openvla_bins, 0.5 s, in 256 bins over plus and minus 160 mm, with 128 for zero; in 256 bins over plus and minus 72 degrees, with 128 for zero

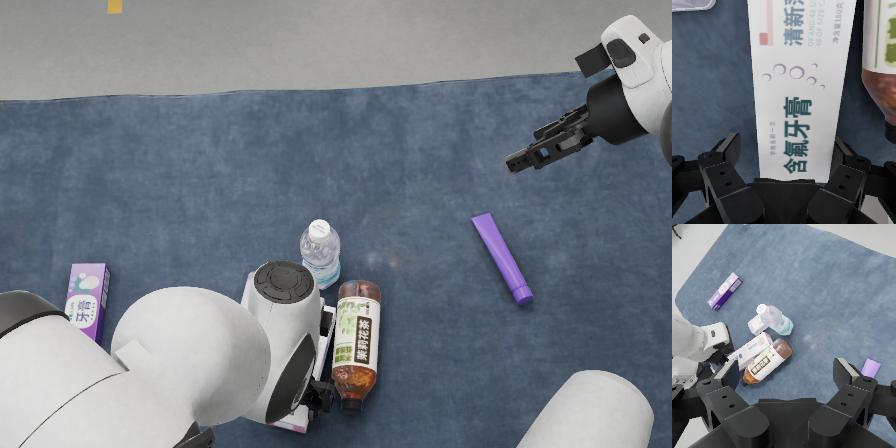R 234 -90 981, -65 30 70, 57 -43 70, 85. L -75 263 1172, -5 61 79, 96 24 -12, 76. Camera 1195, 0 -46 -89

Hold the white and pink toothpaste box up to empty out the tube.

128 128 128 128 128 128 255 131 127 128 128 128 128 230
